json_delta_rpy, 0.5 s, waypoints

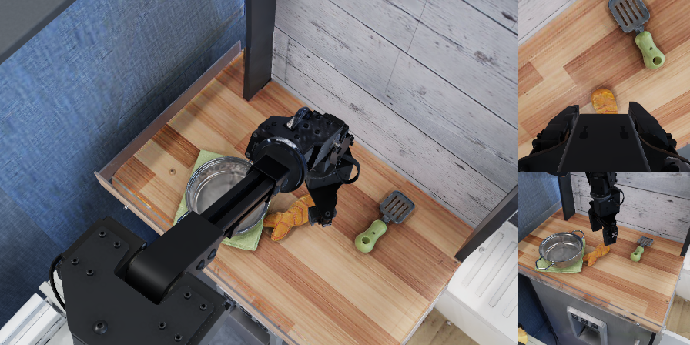R 319 36 63, 2 0 -100, -55 -84 -1, 49. Camera 74 -101 769, 29 26 -92, 66 -75 0

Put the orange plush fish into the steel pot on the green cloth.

{"arm": {"position": {"x": -8.5, "y": -0.6, "z": -48.7}, "rotation": {"roll": 0.2, "pitch": 0.2, "yaw": 10.2}}}
